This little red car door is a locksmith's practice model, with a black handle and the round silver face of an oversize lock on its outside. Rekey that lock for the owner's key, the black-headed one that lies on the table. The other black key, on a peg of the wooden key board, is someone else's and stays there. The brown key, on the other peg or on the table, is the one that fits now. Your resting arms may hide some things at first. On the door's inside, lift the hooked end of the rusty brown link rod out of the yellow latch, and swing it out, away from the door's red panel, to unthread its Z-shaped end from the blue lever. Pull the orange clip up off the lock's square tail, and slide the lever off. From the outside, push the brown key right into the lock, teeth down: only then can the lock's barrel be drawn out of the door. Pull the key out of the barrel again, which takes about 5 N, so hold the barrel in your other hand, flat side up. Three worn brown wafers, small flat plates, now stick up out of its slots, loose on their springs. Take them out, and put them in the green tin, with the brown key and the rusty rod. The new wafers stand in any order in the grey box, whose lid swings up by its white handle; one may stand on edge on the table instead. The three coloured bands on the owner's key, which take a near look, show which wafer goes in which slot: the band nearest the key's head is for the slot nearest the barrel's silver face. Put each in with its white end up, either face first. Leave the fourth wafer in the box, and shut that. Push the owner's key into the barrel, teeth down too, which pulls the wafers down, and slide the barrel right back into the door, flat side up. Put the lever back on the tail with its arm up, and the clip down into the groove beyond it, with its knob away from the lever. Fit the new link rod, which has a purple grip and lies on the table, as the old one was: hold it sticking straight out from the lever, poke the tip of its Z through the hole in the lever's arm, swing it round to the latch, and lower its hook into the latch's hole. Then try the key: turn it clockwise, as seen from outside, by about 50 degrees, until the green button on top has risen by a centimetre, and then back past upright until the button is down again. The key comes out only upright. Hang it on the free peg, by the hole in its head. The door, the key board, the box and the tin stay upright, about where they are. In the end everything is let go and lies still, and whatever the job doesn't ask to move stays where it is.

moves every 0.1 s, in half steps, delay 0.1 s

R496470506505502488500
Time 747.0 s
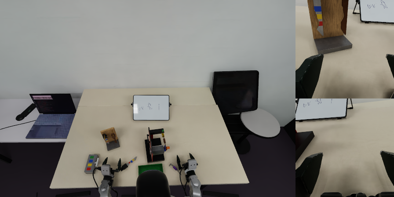C549 R555741341482511598598509517082e553728251 L442737334511509599599491490082e452727246

R493440512509502479500
R484436523519502451490
R480452531529502432490
R476464532537498420486
R476468528542494419491
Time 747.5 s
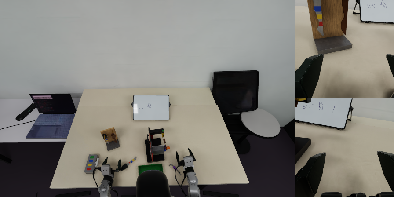C549 R552731345485503599597479516071e555728253 L442737334511509599599491490082e452727246

R476470522542486419488
R477472518541478421492
R479472515541470423487
R481474513541466425491
R483478509537462428486
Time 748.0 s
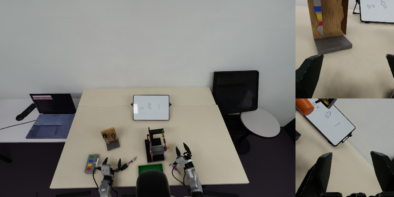C549 R548724350466486593564424512052e562726262 L442737334511509599599491490082e452727246

R486482505533458430490
R486484501529452432486
R486484499525450433491
R484488499518448435493
R484490497512446435500
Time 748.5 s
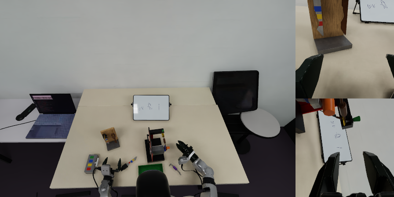C549 R542718351429493570513401503032e572715277 L442737334511509599599491490082e452727246

R478494499504448436500
R472500496496452436500
R464506500490462447500
R462506503489472457500
R478506505492488477500
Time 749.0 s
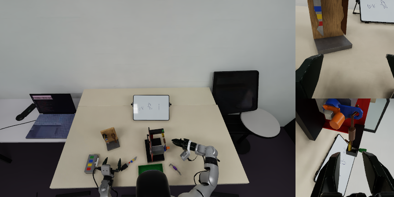C549 R534716351412529538467406495031e572699295 L442737334511509599599491490082e452727246

R494502504495496492500
R504492506
R501486508
R501484508504504504500
R501482508506504504500
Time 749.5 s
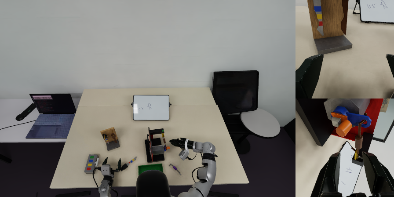C549 R532718351413539532459409498031e569696298 L442737334511509599599491490082e452727246

R499480508506502506500
R500488506
R504496504
R504504500
hold
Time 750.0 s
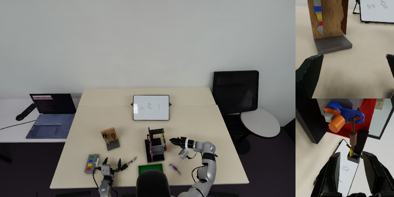C549 R532716352413535533461408496031e569696298 L442737334511509599599491490082e452727246

hold
hold
R480502501504500500500
R458504503508502503500
R447498506510500507500
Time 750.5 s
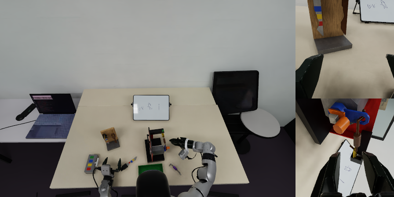C549 R531718352413537533459409497031e569697298 L442737334511509599599491490082e452727246

R453490513510500507500
R465496516504500504492
R465502514502500504492
R477502508502500502495e496500504
R488500503e502498500
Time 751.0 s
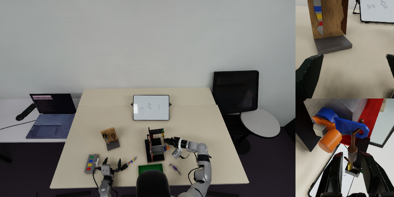C549 R522719354413534535462408494023e567702298 L442737334511509599599491490082e452727246

R494496500502500502477
R492494499502500504477
R498500500500500500489
R498500500500500500490
R498500500498500500490
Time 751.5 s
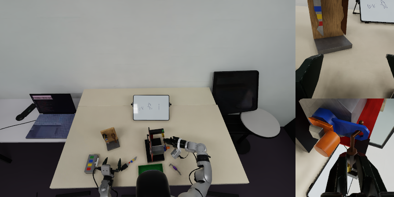C549 R521719354413533535462408493011e567702298 L442737334511509599599491490082e452727246

hold
hold
hold
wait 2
R500498500505500492490
R500496500509500483490
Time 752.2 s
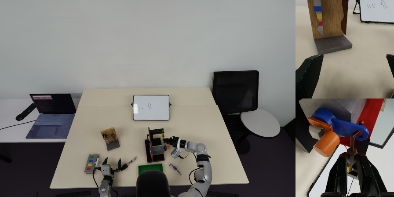C549 R521719354413534535462408494011e567702298 L442737334511509599599491490082e452727246

R500496500514502475490
R500494500514502473490
R500494500514502471490
R500494500514502471490
R500492500518504477490
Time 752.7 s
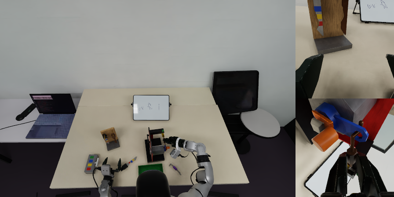C549 R521718354421547539445418487011e569701296 L442737334511509599599491490082e452727246

R502490500519504483490
R502488500523504488490
R502486500527502490490
R502484500531502490490
R502484500531502490490
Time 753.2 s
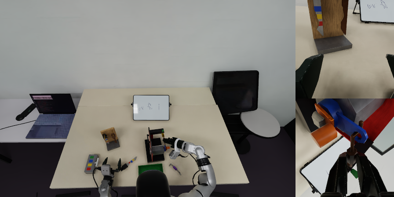C549 R521717354427549548436427477011e571702293 L442737334511509599599491490082e452727246

R506488504523504492490
R506492504512504495490
R512496505504516498490
R518496505500528500490
R520496503498538500490
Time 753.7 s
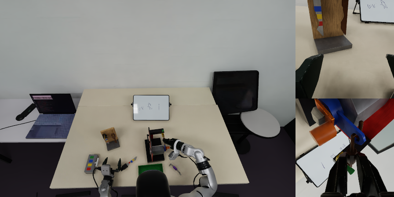C549 R522716354431547556432432473011e572705290 L442737334511509599599491490082e452727246

R520496503496540500490
R524498502493544514490
R526502500490546525490
R528502500490542529490
R526502500490536527490
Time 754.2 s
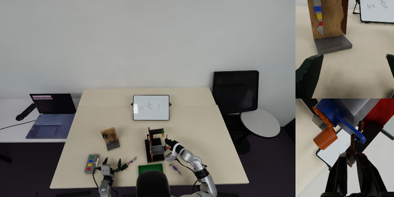C549 R525717354446545571434425498011e572711284 L442737334511509599599491490082e452727246

R520500499495524516490
R512498501500514506490
R508496503
R506496502
R506498502
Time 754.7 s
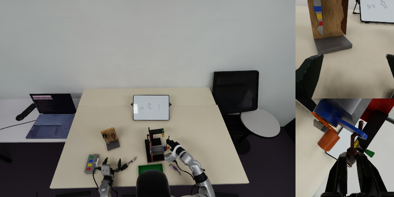C549 R527717354451544576442419509011e570715281 L442737334511509599599491490082e452727246

R506498502
R506498500
hold
hold
hold
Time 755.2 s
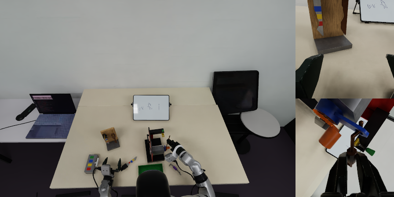C549 R528717354452543577441419509011e570715280 L442737334511509599599491490082e452727246

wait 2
R504502496500506502490
R510502495500514504490
R512502495500516504490
R512500495500520506490
R515502493497524508490
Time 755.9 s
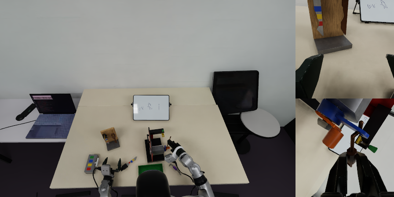C549 R529717353456542579444418513011e569717278 L442737334511509599599491490082e452727246

R511502493498520506490
R511502493498522506490
R511504493498524506490
R511508491497528508490
R509508491496528506490
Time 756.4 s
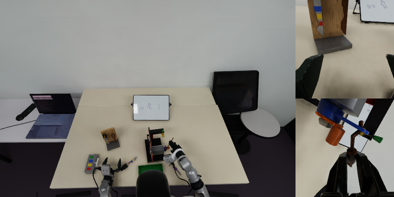C549 R532717351468541586453415524011e565722276 L442737334511509599599491490082e452727246

R509508491494530504490
R507506490494530504490
R505504490496528502490
R503504490496528502490
R501502490496526502490
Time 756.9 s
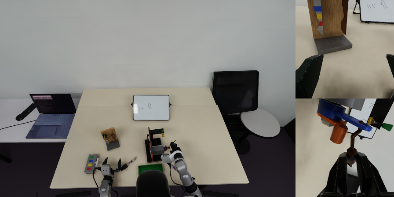C549 R534718350487543589464414536011e558727275 L442737334511509599599491490082e452727246

R501502492496526502490
R499502492498526502490
R499502492498526502490
R502502498498518500490
R504502502498510498490
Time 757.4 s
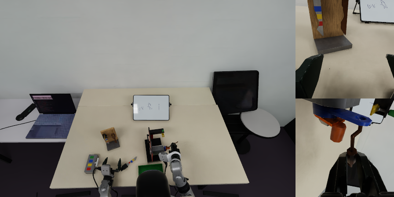C549 R536718349505545589475414545011e550729277 L442737334511509599599491490082e452727246

R502502504
R504502504e514494507
R506502506e520492507
R502502506
R492502503
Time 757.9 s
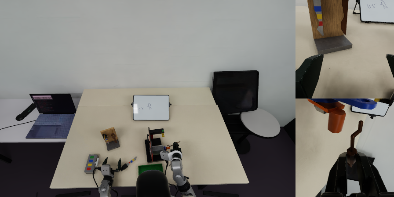C549 R539718350509545589476414546011e551729278 L442737334511509599599491490082e452727246

R492502501
R492502501
R492502499
R492502499
R494500500
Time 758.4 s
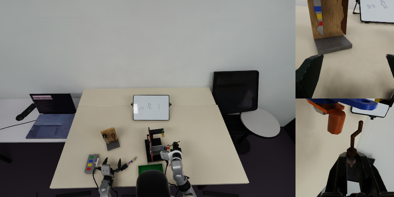C549 R539719350508546589476414546011e552728278 L442737334511509599599491490082e452727246

hold
hold
hold
R514486505500492496490
R532474508501484492490
R521468489503460480490
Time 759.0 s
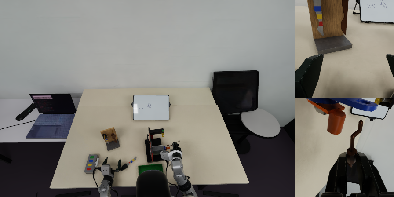C549 R540718351506546589472415546011e555727278 L442737334511509599599491490082e452727246

R496470466506438472490
R473476448509422462490
R462474443513416461490
R456480441515416459490
R456484439515418457490
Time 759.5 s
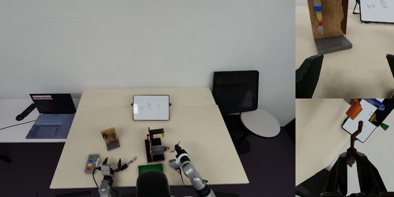C549 R539714342476545586434427519011e574715269 L442737334511509599599491490082e452727246

R452494441517420455490
R454504441517424451490
R452516443518428447490
R454526445516430441490
R449534450514436443490
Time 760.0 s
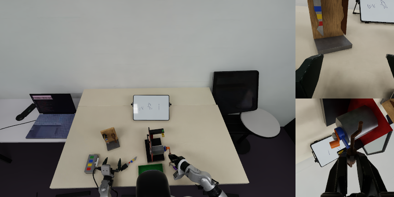C549 R527715328445551567417457465011e581703266 L442737334511509599599491490082e452727246

R451544455512444445490
R458546465507456454490
R466544472505466460490
R467548478503472460490
R465554478503472456490e464514582
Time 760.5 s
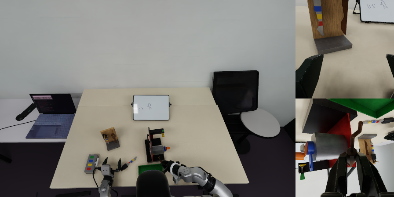C549 R516721320443565550429492430011e580697279 L442737334511509599599491490082e452727246

R455570477501468448490e437526608
R449584477500466438490
R457584485500472438490
R469580490498478444490
R492554497496492464490
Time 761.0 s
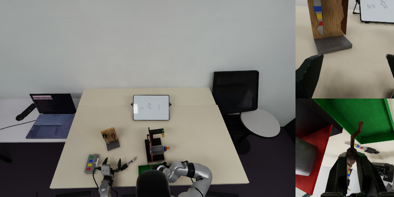C549 R503732317457580543453521414011e566699300 L442737334511509599599491490082e452727246

R502528502497500482490
R508508505498504496490
R500500506
R498496506
R497494508
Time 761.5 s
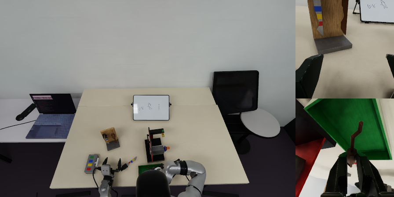C549 R503738316466585540459525412011e560700304 L442737334511509599599491490082e452727246

R498496506
R498496506
R498498502
hold
hold
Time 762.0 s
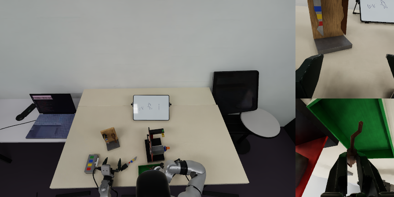C549 R502737317466585541458525413011e560701304 L442737334511509599599491490082e452727246

hold
R500524500
R502548498498502500490
R502558502
R502554506
R502532506504500498514
R502516504504500496511
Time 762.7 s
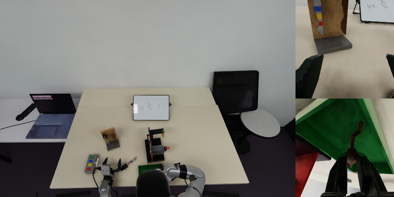C549 R502747316466585539456523413012e560707300 L442737334511509599599491490082e452727246

R502504500502498498509
R502504498
hold
hold
hold
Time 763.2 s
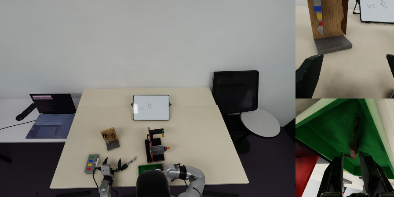C549 R502748317466585540457524413022e560708300 L442737334511509599599491490082e452727246

hold
hold
hold
R502470500498502500500
R504438500
R528428504485524513500
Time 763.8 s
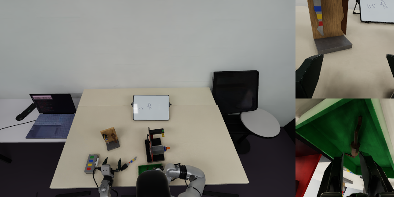C549 R503745317467585542457526414022e561707299 L442737334511509599599491490082e452727246

R554438508472546524500
R565454514468560536500
R555458516467558542500
R549468519471556544500
R544470525473554542500
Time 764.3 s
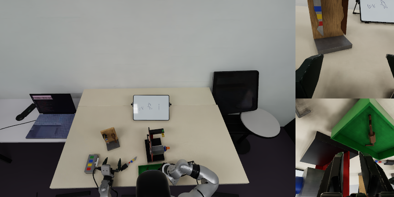C549 R516736319467587536427500432022e573698293 L442737334511509599599491490082e452727246

R538476525477548541500
R532478526481544539500
R528482526483538537500
R526484526484536535500
R532486530479540541500
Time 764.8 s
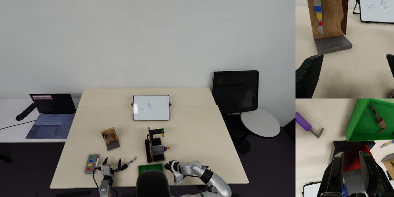C549 R525735321456584532413468462022e581694280 L442737334511509599599491490082e452727246

R536488532473546546500e508502468
R536488536471548548500e506508476
R532486536471546548500
R526486532473538544505
R520488527475532540500
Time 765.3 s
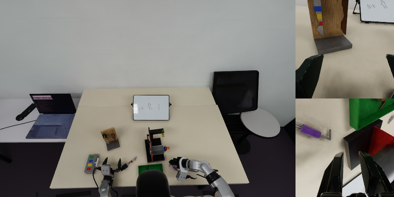C549 R532735326441575531421439499022e582694275 L442737334511509599599491490082e452727246

R516488527475530538500
R516488527473530538500
R516484531471530540500
R516482533467530542500
R512480535465530542500
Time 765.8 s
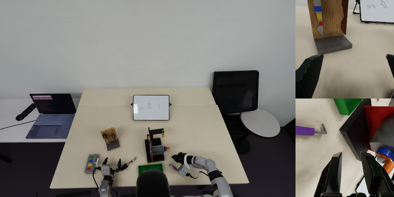C549 R536733332430564531443423528026e581696277 L442737334511509599599491490082e452727246

R512476535463530544500
R509466543459530545500
R511456551455532549500
R508454553457528545500
R509458547459526541500
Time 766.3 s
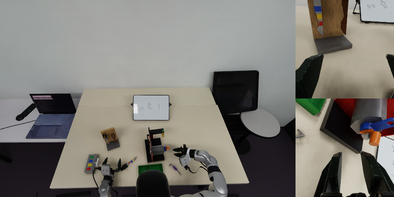C549 R537728341419550529474424559026e578698284 L442737334511509599599491490082e452727246

R508470531474518526500
R507482517487510515500
R505488508498504506500
R503486508
R504488506
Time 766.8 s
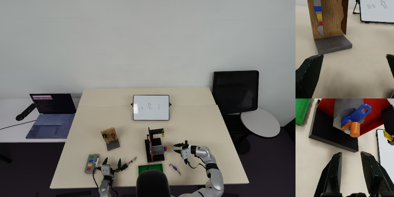C549 R537725345415544529489432572026e576699287 L442737334511509599599491490082e452727246

R504486506
R502488506
R502492504
R502494504
R502496502
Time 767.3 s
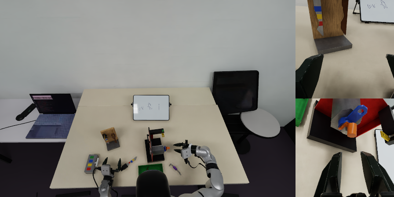C549 R537724345415543530491431572026e576699288 L442737334511509599599491490082e452727246

hold
hold
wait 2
R484500499504500500500
R466500498508500501500
R458504495508500501500
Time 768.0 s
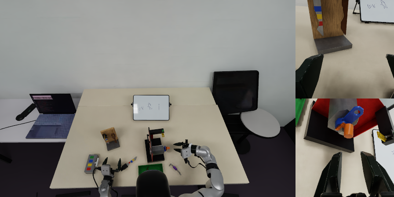C549 R536723346415541532492430571026e577699287 L442737334511509599599491490082e452727246

R462504493
R468502496
R470500496
R478502497
R488504495
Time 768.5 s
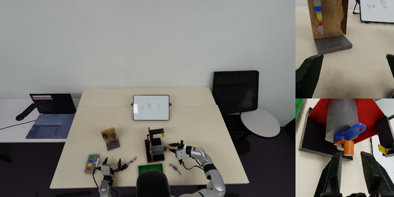C549 R529723345414539533493427568026e577699286 L442737334511509599599491490082e452727246

R496504498498498498474
R498504498500498498474
R498504498500498498486
R498504498500500500487
R498504498498500500487
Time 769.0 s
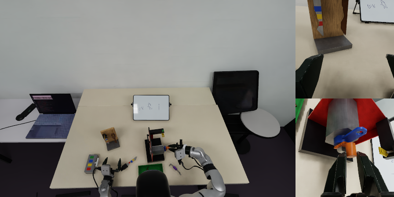C549 R529723345414540533492427568014e577699286 L442737334511509599599491490082e452727246

R498504498
R498504498
hold
hold
hold
R500496498
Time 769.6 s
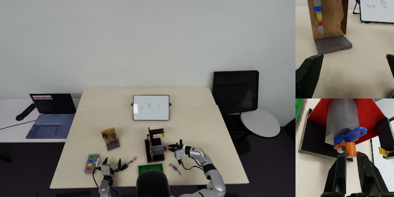C549 R529723345415540533493427568014e577699286 L442737334511509599599491490082e452727246

R500490498
R500490498
R500484500
R500478500
R500478500
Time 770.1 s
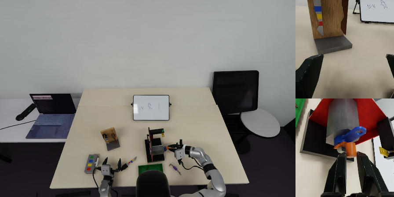C549 R529722345415541532492429570013e578698286 L442737334511509599599491490082e452727246

R500476500
R500474500
R500474500
R500480500
R500484502
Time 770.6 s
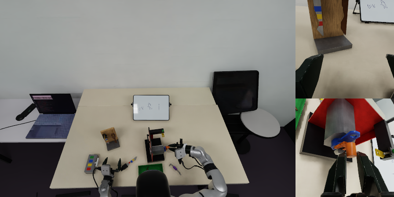C549 R529720344415542532492429570013e578696285 L442737334511509599599491490082e452727246

R500486502
R500488502
R500488502
R500490504
R500492504
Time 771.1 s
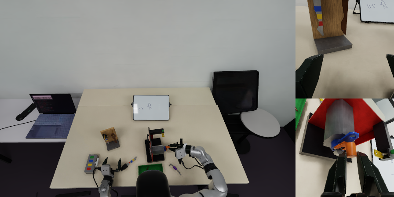C549 R529719344415542532491429570013e578696285 L442737334511509599599491490082e452727246

R500494502
R500494502
hold
hold
hold
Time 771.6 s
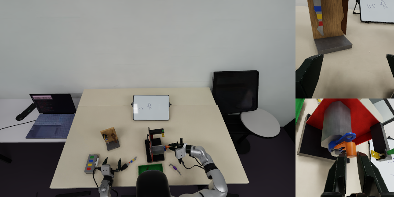C549 R528718344414540533492428569013e578696285 L442737334511509599599491490082e452727246

hold
R514498503500500498490
R528494504502498496490
R540496505507496480490
R542502505514494465490
R540512505517492453490
